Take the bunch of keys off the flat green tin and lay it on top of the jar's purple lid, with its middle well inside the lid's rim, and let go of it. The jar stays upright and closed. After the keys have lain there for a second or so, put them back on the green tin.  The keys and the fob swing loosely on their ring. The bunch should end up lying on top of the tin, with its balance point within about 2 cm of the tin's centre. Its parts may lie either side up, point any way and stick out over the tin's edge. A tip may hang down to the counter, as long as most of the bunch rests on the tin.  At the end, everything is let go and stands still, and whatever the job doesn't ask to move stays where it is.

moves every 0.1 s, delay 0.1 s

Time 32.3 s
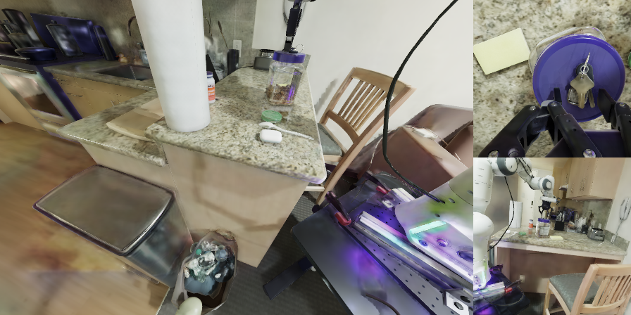C542 R547515416499600498467498406047e619439321

hold
hold
hold
hold
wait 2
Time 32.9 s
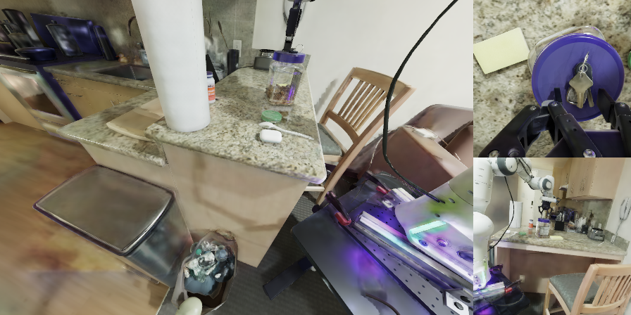C542 R546515416499600498467498406046e619439321

R501495501
R501490501
R500480502
R499472502
R499473502
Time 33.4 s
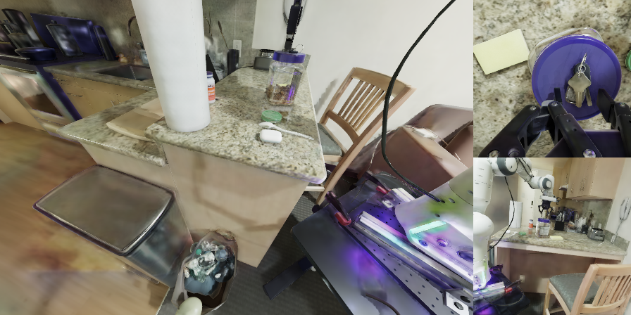C542 R547513416500600498467498406046e619439321

R499476502
R499485502
R500492501
R500496501
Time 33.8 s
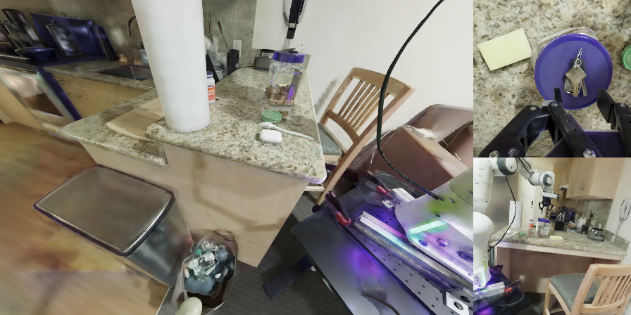C542 R547506416500600498467498406046e619439321

R500498501
R500498501
R500498502
R499498501
R499498501
hold
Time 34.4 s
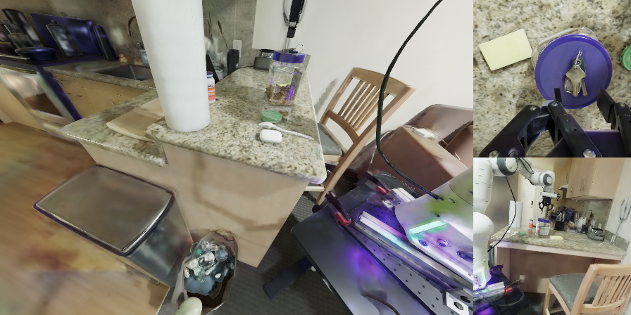C542 R547506416500600498467499406046e619439321

hold
hold
hold
hold
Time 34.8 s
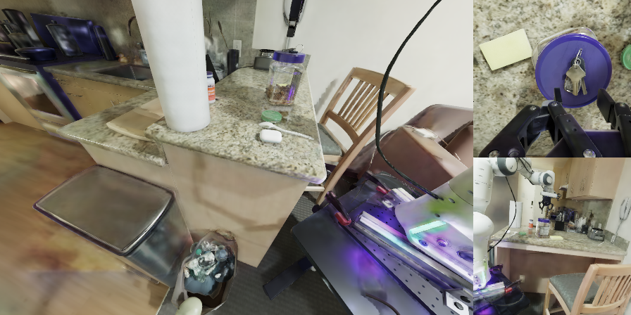C542 R547505416500600499467499406046e619439321

hold
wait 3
R500507500500501500506
R499513500500502500506
R499514500500502500505
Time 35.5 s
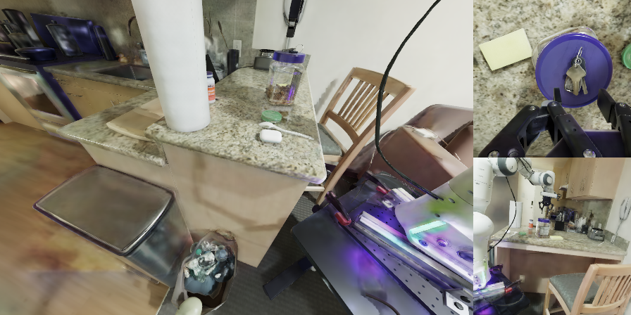C542 R547506416500600498466499406047e619439322

R499517500
R500517500501502501500
R500517500502502501500
R500514500502502501500
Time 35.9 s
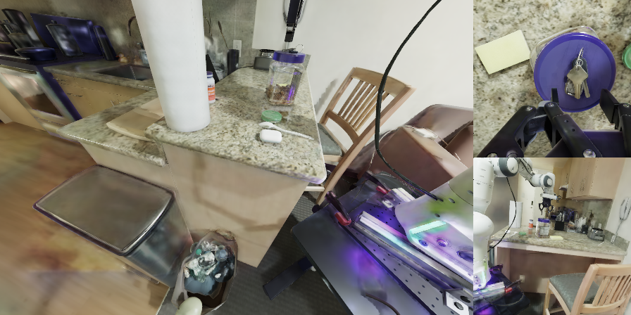C542 R546509416501600497464497407052e618440323

R500514499502502501500
R500513499502502502500
R500513499502502502500
R501512499
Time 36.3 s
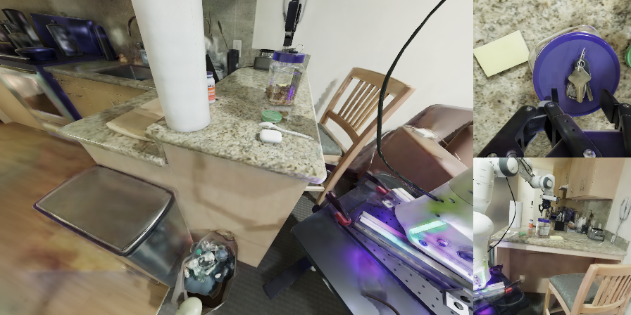C542 R546512416501600497463497407052e618440323

R501511499
R501508499
R501506499
R501505499
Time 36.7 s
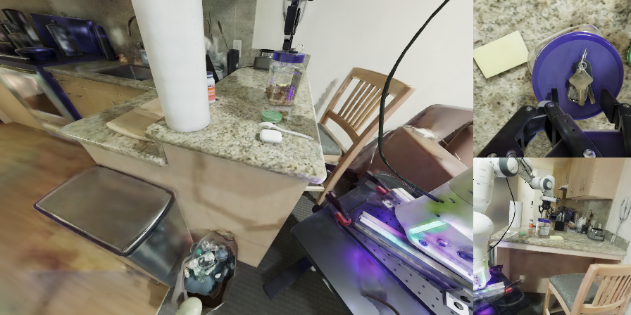C542 R546514416501600497462498408052e618440323

R501505499
R502504498
R503501497
R503498497
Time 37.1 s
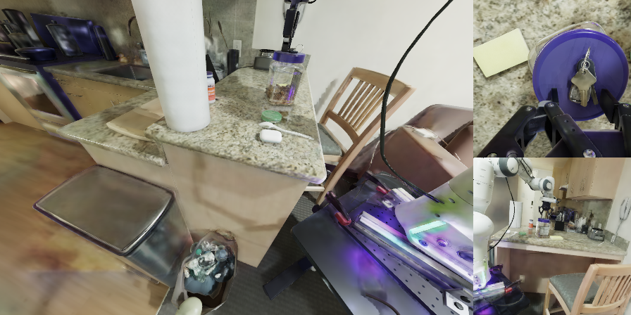C542 R546516417500600498462498408052e618440323

R503497497
R502497498
R501499499500500500484
R499501500499500500484
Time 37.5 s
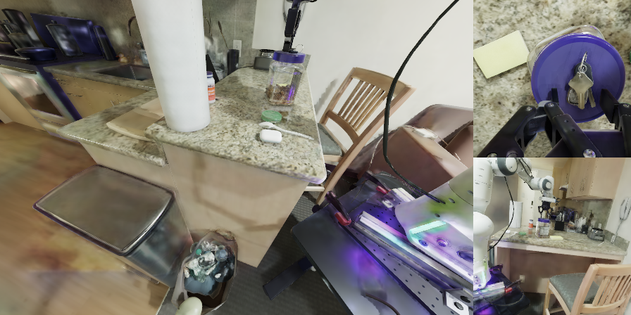C542 R547515416500600499462499408051e619439321

R498501501499500500486
R498502501
R498501501
R498501501
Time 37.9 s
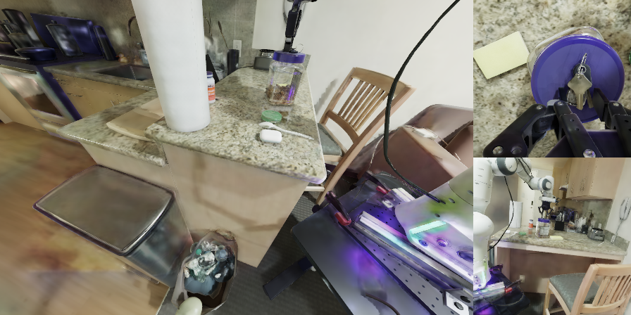C542 R547515416500600499462499408036e619439321

R498501501
R498501501
R498501501
R498500502
R498499502
R498499502500499500464
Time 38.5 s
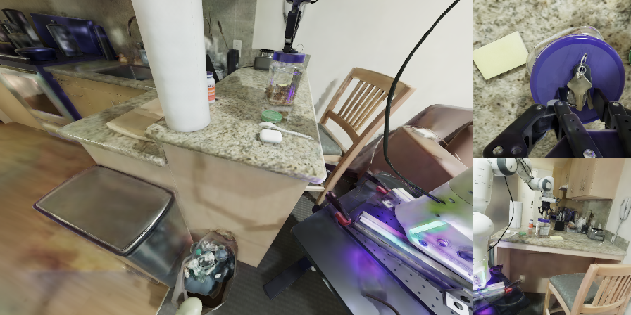C542 R547516416500600498462499408036e619439321

R499499501500499500464
R499499501500499500467
R500499500500499500477
R500499500500499500477
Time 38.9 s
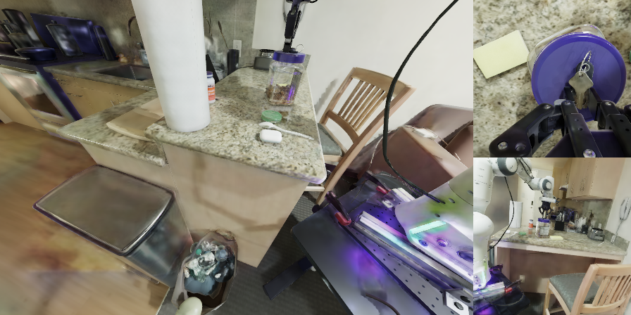C542 R546516416500600499462499408023e619439322

R500499499500499500477
hold
hold
hold
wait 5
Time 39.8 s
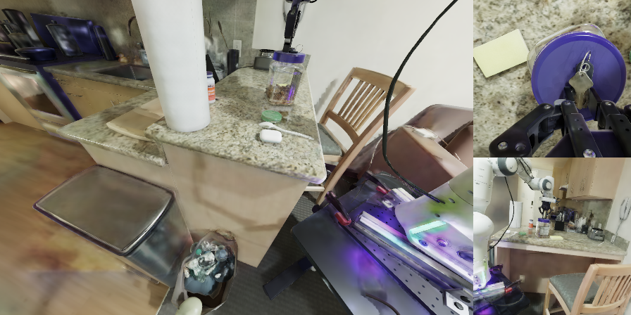C542 R546515416500600499462499407023e619439322

R501495500
R501490500
R501482500
R500476500
R500469499
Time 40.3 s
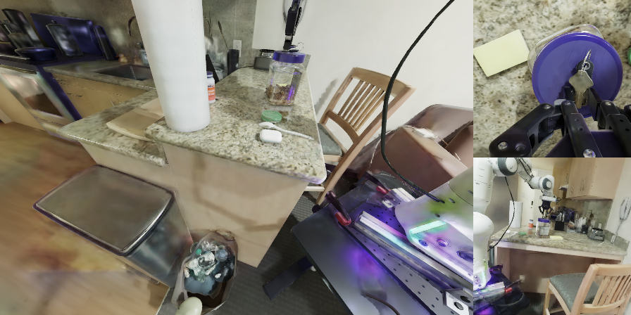C542 R546513416500600498462498407023e619439322

R500463499
R496457493
R492453489
R484460478
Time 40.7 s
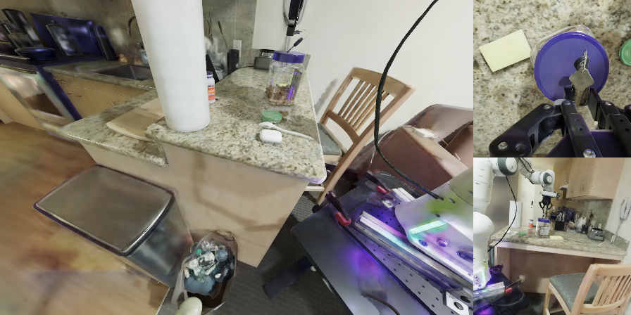C542 R546502415500600498463498407023e619439321

R478469470
R478480470
R477492467500504499490
R477501466500504499490
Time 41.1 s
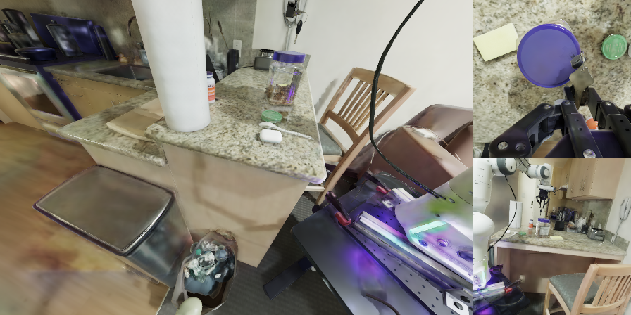C542 R541493409499600498466498406023e618439320

R479505468500504500490
R480512466501504500490
R481518464501505500490
R483519467502505500490
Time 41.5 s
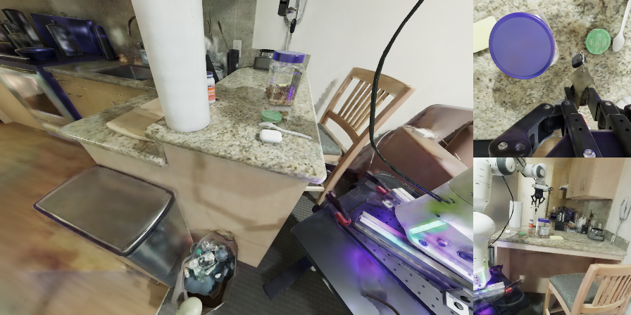C542 R532493398500600497466497406023e617439317

R483525468502505500490
R484530469502504501490
R487531473503504501490
R489537476503504501490
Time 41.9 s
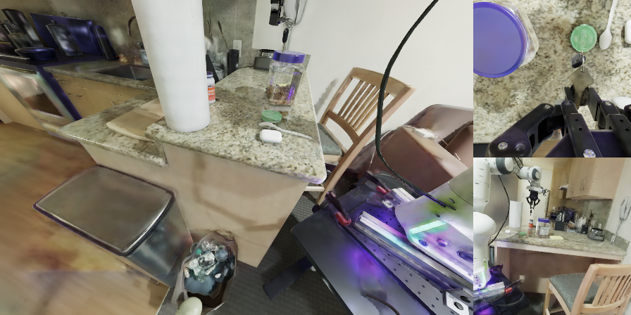C542 R525499389501600496466497406023e617438315

R491541478503505501490
R493539481503505501490
R495542484503504501490
R497544486503504501490
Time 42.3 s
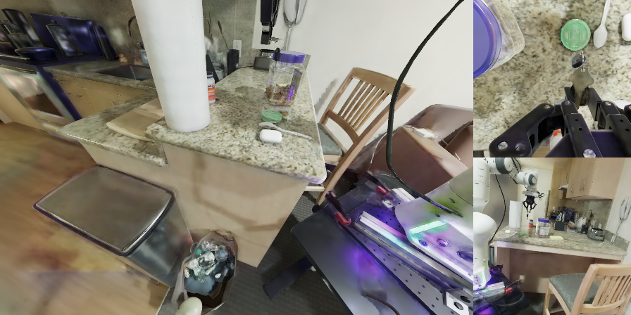C542 R521510383501600496465497406023e616438313

R499537490503504501490
R500536491503504501490
R500533493503504501490
R500530494503504501490
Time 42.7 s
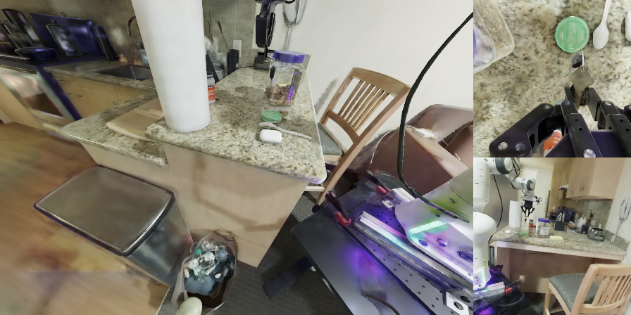C542 R519521380501600496465497406023e616438313

R500528495503504501490
R499525496503504501490
R499521497503504501490
R499518498503503501490
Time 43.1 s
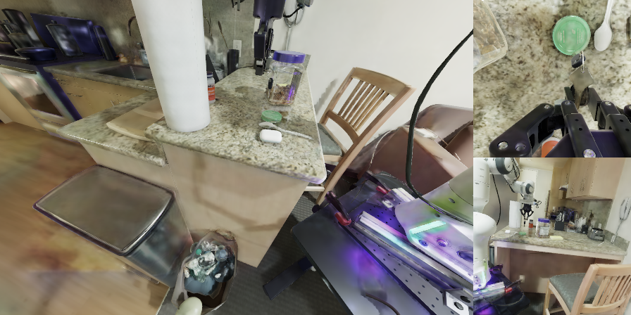C542 R519528379501600496465497407023e616438313

R499514499503503501490
R499513499503503501490
R499514499503503501490
R499515499502503500490
